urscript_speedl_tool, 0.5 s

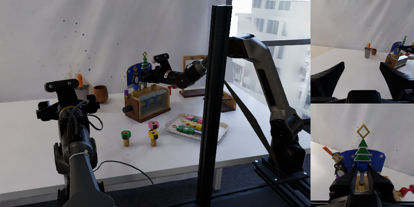R -40 333 1100, -70 11 70, 71 1 71, 24. L -261 307 719, -37 11 92, 93 -2 37, 100. Camera 528, 0 40 92, 100 0 0

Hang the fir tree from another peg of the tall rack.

speedl(in_tool([0.007, 0.001, 0.001, 0.00, 0.01, 0.01]), a=5) # right
rq_move(205) # right
speedl(in_tool([0.000, 0.000, 0.000, 0.00, 0.00, 0.00]), a=5) # left
rq_move(0) # left
